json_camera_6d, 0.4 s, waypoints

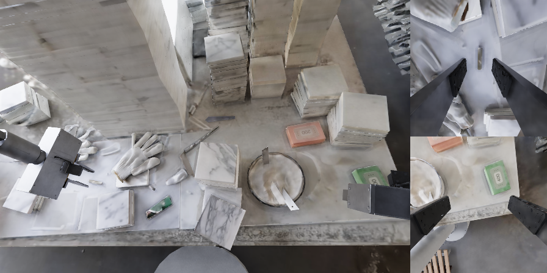R 354 132 500, 18 18 97, 97 10 -20, 94. L -363 126 722, 21 43 88, -20 90 -40, 39. Camera 696, -15 -43 -89
{"right": {"position": [0.354, 0.132, 0.500], "rotation": [0.135, -0.978, 0.160, 0.975, 0.103, -0.198], "gripper": 0.094}, "left": {"position": [-0.363, 0.126, 0.722], "rotation": [0.956, 0.090, -0.278, -0.199, 0.896, -0.396], "gripper": 0.039}}

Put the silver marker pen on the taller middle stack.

{"right": {"position": [0.354, 0.132, 0.500], "rotation": [0.135, -0.978, 0.160, 0.975, 0.103, -0.198], "gripper": 0.094}, "left": {"position": [-0.351, 0.142, 0.750], "rotation": [0.917, 0.031, -0.399, -0.204, 0.893, -0.402], "gripper": 0.028}}
